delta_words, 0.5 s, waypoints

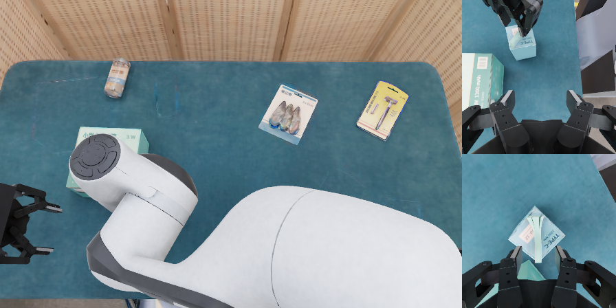R -184 717 144, -3 100 -2, -59 -4 -81, 43. L -348 642 92, 43 91 -1, -3 0 -100, 67. Camera 859, 1 93 37, 100 -1 0

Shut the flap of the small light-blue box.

R right 71 up 55 near 17 ccw 1 tipright 1 open 18 L left 1 down 1 tipaway 0 open 1
